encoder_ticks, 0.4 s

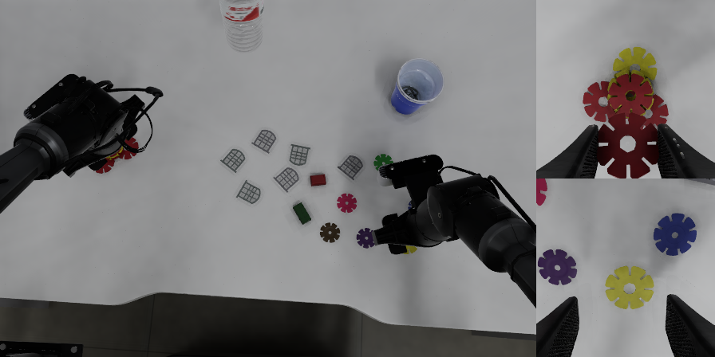R joints 13 97 -42 0 40 0, 242 -227 53, 1 2 -100, 31 -95 -2, 55. L joints -21 108 -65 19 49 -84, 345 240 73, 12 20 -97, 78 -62 -3, 37. Camera 104 -22 874, 24 2 -97, 7 -100 0
2198,3154,1565,2050,2502,2044,55,1809,3281,1312,2267,2606,1095,37

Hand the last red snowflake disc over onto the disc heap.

2196,3165,1574,2032,2494,2056,55,1808,3281,1311,2286,2601,1079,32
